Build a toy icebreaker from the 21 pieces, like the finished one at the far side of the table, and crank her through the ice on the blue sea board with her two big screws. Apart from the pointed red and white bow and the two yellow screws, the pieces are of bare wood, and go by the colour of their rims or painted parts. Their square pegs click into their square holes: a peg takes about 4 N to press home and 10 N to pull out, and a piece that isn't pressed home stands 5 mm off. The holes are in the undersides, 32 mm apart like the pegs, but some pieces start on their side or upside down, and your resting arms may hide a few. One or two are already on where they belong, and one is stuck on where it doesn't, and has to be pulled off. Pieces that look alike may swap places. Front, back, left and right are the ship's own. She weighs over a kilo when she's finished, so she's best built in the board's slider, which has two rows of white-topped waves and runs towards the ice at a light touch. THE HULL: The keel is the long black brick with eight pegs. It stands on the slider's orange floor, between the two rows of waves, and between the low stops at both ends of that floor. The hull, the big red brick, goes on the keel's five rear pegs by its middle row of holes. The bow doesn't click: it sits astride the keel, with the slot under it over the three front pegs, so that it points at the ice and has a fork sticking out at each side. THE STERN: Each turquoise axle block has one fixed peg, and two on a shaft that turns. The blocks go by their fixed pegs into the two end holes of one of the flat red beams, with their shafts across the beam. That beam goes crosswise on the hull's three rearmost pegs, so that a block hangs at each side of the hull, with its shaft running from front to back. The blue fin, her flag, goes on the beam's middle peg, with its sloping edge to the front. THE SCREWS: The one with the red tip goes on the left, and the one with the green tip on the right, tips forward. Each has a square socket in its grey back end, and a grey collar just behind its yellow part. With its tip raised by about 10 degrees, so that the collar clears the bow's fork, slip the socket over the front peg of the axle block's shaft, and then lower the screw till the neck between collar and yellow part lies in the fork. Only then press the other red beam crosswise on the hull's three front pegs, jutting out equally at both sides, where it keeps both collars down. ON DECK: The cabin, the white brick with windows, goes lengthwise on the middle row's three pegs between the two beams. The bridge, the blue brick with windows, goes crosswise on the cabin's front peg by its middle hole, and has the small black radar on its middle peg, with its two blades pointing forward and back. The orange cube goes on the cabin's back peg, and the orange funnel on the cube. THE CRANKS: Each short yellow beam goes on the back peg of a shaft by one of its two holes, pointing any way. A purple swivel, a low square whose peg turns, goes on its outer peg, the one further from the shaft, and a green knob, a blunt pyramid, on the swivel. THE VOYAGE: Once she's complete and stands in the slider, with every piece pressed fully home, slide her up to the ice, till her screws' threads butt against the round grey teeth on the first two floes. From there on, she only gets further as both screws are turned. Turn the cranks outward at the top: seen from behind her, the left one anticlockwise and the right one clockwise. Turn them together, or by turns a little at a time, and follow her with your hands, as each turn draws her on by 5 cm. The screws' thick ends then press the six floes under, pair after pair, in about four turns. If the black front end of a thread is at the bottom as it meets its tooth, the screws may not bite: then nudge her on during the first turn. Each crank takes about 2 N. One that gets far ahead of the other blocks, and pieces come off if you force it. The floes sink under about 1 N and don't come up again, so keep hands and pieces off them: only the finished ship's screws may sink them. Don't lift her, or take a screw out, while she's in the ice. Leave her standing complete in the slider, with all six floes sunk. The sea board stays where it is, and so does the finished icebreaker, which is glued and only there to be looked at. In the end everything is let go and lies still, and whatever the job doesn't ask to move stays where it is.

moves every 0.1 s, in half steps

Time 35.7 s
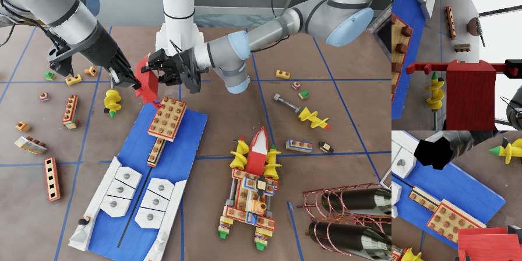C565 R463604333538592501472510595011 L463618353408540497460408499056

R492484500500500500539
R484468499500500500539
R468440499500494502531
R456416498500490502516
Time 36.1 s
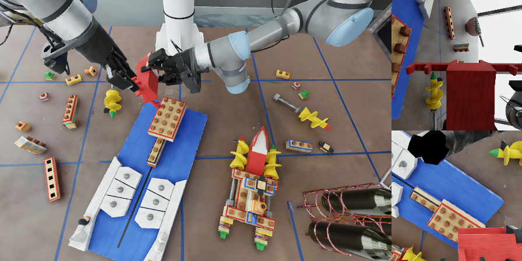C565 R462602333538592501472510595048 L463618353408539497461408499056

R422424501498468508500 L501502486492502496490
R390438501495446512500 L501500474482506491490
R358470504493428514500 L502498454465512486490
R334496505493416516500 L503494436449520482490
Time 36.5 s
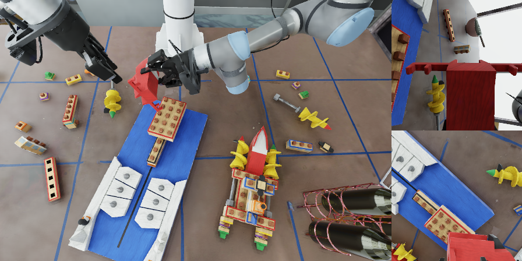C565 R452594333534594505457510590050 L463618351409541496459409503056

R317524508495410514500 L503492422431530475490
R307542509497406514500 L504490410417538468490
R303562511503404512500 L506490406408544462490
R301576511508404510500 L506488404400550459490
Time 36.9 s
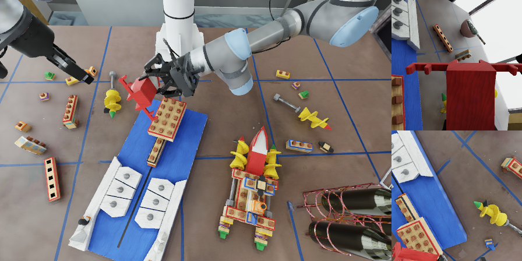C565 R430597334524596515426508567050 L464618342413550494451420535056

R301592513512404509500 L506486406398556457490
R301608515516404509500 L506486408400562455490
R307626517520406507500 L506488410402566454490
R313638520522408505500 L506488412404570452490
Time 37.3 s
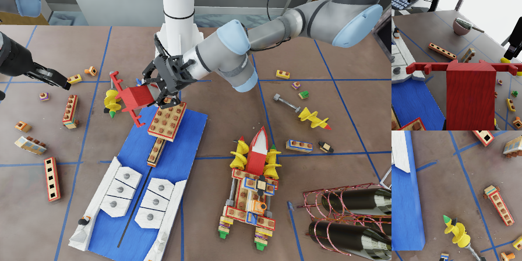C565 R403610335510596528404502528050 L464616329423563489454457578056

R329656522526414503500 L506490416408572450490
R343670525528420501500 L506492418410576450490
R371676528534430502500 L506492420414578448490
R395678529536438504500 L505494422416582448490
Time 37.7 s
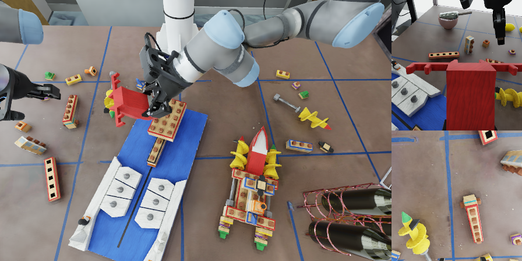C565 R386627337499592538400500498050 L464616321432572486474494596056

R425662529532452503500 L507498422420584446490
R449646530526464503500 L507500424424588445490
R469616531518478503500 L507504426428590443490
R481592529512486501500 L507506428430592443490
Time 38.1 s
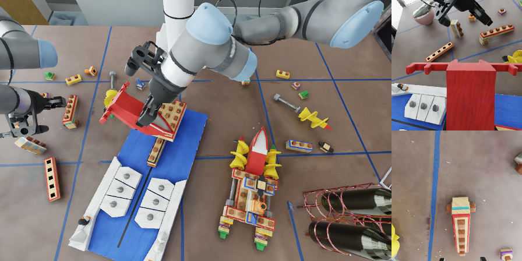C565 R377647341489587549403500478050 L465616310445582482517532593056

R489562524506494500500 L507508430437594441490
R491540518 L507510430439596441490
R495522512 L507514432445598439490
R498512508 L507516434449600440490
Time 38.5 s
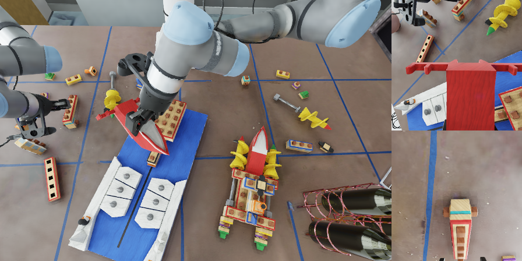C565 R376653343488586550403500476050 L465617302459589479559544567056

R498508504 L507522436453602438490
R498504502 L509526440457602438490
R500502502 L509536444463604436490
L508544446467604436490
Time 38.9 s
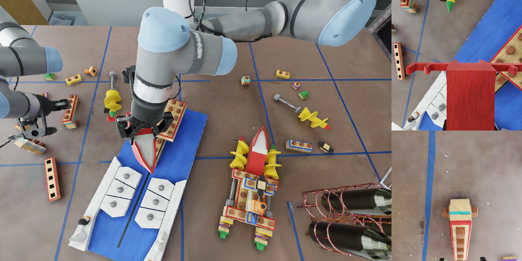C565 R376654343488586550403500476050 L466621295473593476590533527056

L506556456473600439490
L504566464477596441490
L503576476482582449490
L505586486488568457490
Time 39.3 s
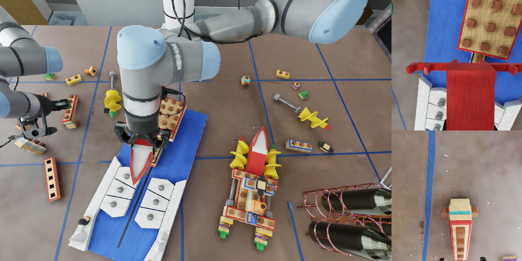C565 R376654344488586550403500476050 L467628290486596474599510486056

L504582496493546472490
L502578502497530482490
L500556504498516490490
L500536504500508496490
